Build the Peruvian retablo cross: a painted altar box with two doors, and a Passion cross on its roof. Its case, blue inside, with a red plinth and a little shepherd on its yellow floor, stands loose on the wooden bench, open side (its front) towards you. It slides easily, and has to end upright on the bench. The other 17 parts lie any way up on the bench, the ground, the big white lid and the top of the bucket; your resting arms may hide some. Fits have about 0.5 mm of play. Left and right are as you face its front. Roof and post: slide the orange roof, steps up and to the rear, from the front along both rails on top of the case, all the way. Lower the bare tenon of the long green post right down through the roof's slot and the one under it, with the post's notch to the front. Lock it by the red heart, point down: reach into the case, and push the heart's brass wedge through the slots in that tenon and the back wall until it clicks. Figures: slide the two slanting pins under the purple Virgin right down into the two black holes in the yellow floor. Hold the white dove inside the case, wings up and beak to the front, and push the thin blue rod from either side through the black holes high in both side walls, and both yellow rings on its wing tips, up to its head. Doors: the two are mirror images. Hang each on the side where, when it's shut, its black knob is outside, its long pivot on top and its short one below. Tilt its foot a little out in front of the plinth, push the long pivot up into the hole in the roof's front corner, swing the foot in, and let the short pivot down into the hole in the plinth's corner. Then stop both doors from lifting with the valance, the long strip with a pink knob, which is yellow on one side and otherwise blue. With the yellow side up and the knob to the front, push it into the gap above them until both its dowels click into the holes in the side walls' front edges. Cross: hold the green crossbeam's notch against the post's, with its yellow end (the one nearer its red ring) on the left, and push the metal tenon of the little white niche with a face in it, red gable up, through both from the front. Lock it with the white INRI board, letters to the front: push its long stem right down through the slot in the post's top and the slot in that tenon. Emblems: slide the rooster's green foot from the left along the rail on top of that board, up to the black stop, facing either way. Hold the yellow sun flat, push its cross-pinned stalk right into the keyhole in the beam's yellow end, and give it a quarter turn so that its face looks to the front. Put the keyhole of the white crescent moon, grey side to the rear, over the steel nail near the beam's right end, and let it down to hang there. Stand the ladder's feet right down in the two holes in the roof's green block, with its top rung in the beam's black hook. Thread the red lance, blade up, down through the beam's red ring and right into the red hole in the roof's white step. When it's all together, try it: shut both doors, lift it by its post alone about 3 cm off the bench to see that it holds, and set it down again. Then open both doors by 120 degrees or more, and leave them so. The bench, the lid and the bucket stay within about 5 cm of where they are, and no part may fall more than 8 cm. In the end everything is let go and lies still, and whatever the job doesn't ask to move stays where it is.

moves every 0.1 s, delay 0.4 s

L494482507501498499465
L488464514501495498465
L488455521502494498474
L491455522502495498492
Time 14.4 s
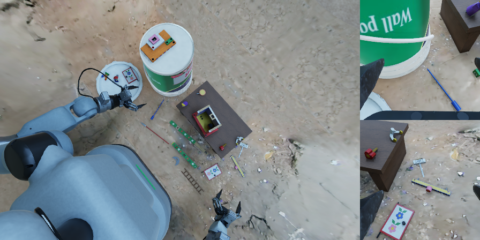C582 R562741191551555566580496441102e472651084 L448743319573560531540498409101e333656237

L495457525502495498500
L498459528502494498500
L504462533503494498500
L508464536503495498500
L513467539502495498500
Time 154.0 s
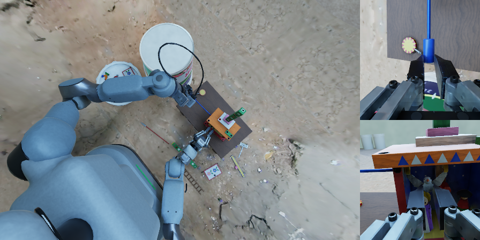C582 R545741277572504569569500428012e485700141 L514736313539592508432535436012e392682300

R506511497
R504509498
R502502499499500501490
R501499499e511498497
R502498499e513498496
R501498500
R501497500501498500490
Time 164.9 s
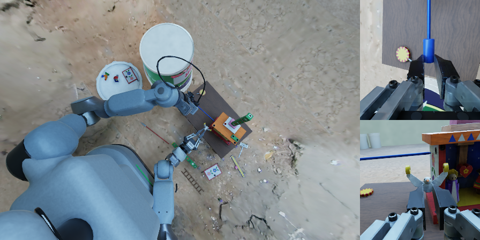C582 R531744275576504565565502424012e479701142 L516737306538592511436535432012e398694283

R497499510 L498500500
R499500507e511502512 L497500502
R500500505500502499490e515501511 L498500502
R500498506 L498500502
R499499506 L498500502e502504490
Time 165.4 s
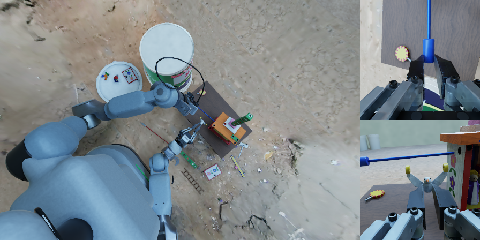C582 R527744281577504564564501423012e479703150 L516737305538592511437535431012e398695280

R500500504 L498500502e502505489
R501500504e510500509
R502500502e511500507 L498500503
R503499501 L498500502
R504501498 L498500502
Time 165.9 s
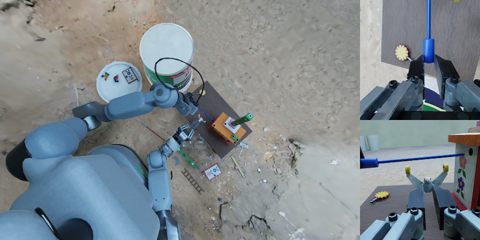C582 R525743284577503563563501423012e481703154 L516737305538592511437535431012e398696279

R505501498
R505501498
R504501499
R503501499
R502500499
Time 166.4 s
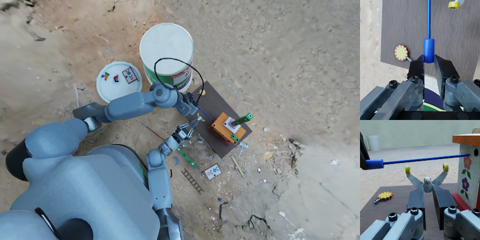C582 R525743285577503563563501423012e483703155 L515737305538592511437535431012e398697278

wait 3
L501499499
L503499498
L505499498
L505499497500499500490
L504500497e507504493
L504500496e508504492
L502500498
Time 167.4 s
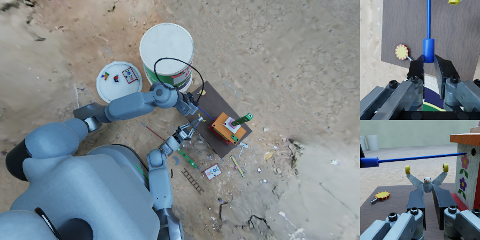C582 R526743285578503563563501422012e483703155 L516737305539592512437535430012e399697277

hold
hold
hold
L500503501
L500504501
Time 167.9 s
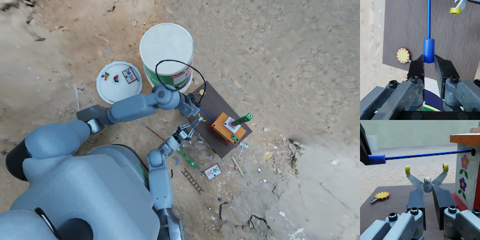C582 R526743285578503563563501422012e483703155 L517736304538592512438535430012e401698275

L501502500
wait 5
L502499499
L502499498
L503500497
L503500496
L503500495
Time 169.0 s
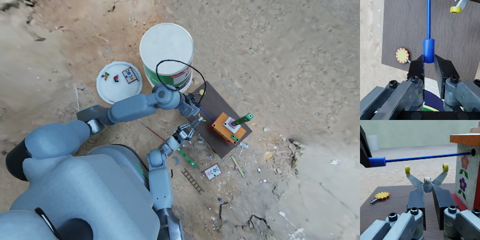C582 R526743285578503563563501422011e484703155 L518737304538592512438535430012e402698275

L503500495
L504500495
L500500500
L500500500
hold
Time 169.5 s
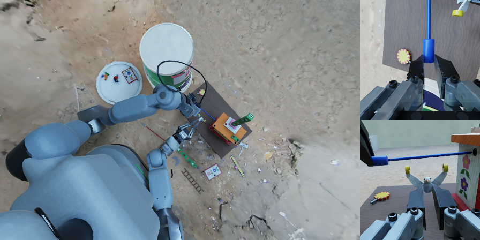C582 R526743285578503563563501422011e484703155 L519737304538592513438535430012e402698275

hold
hold
L498500501
L497500501
L496500499501499500490
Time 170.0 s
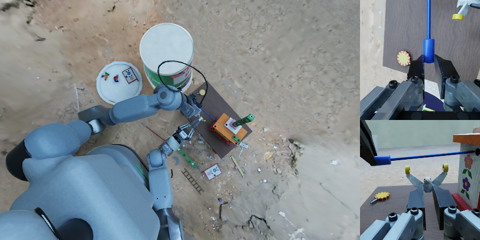C582 R526743285578503563563501422011e484703155 L519737304538592512438535430012e403698275

L494499497
L496499496
L498500498
Le502502496
Le502502496
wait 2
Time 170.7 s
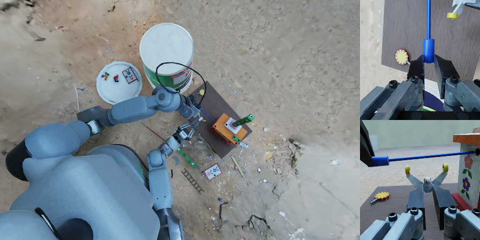C582 R526743285578503563563501422012e484703155 L518737303538592513439535429012e401698274

hold
L500499499
L500498499
L500499499
L501499499
L502500498
L502500498
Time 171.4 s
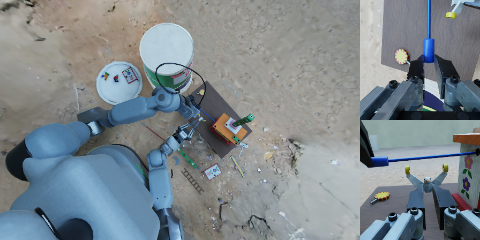C582 R526743285578503563563501422012e484703155 L517737303538592513439536429012e402699273

L502500498
L502500498
L503500497e506502495
L503501497e506502495
L503501497
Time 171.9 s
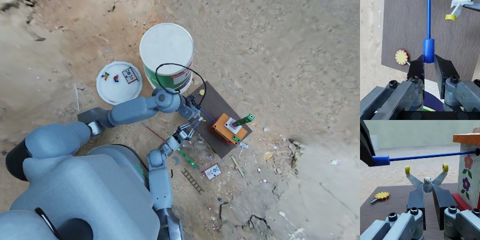C582 R526743285578503563563501422012e484703155 L518736302538591513439536429012e402699273

L503501498
L502501498
hold
hold
hold
